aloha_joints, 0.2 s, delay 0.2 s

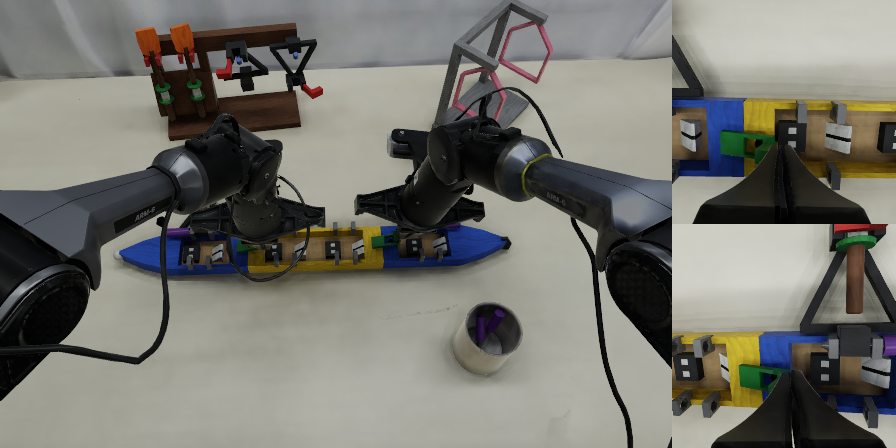R joints 27 115 -76 7 45 22, 371 -106 69, 15 15 -98, 1 -99 -15, 0. L joints -31 117 -79 5 49 -38, 358 85 67, 15 -1 -99, 1 -100 1, 0. Camera -12 7 713, 52 -2 -85, -2 -100 2
[-0.542, 2.049, -1.382, 0.086, 0.849, -0.660, 0.00, 0.472, 2.000, -1.324, 0.114, 0.782, 0.382, 0.00]

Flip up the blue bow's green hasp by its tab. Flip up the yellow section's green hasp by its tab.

[-0.503, 2.001, -1.380, 0.080, 0.903, -0.616, 0.00, 0.519, 1.992, -1.382, 0.095, 0.859, 0.433, 0.00]
